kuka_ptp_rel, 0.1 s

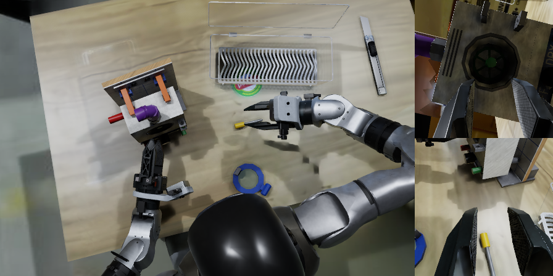R joints 10 -92 21 -17 59 -24 32, 223 -144 105, 44 80 -40, 89 -45 9, 25. L joints -12 58 -56 -30 37 21 31, 260 54 99, 83 -55 9, -5 -24 -97, 32. Camera 100 19 931, 15 -8 -99, -46 -89 0

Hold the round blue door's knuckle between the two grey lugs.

R: PTP_REL {A1 1.47, A2 -1.27, A3 -0.14, A4 0.11, A5 -0.69, A6 -0.73, A7 -1.31}
R: GRIP(26.0)
L: PTP_REL {A1 -0.69, A2 2.21, A3 0.15, A4 -0.74, A5 -1.29, A6 -2.40, A7 -1.72}
L: GRIP(32.9)
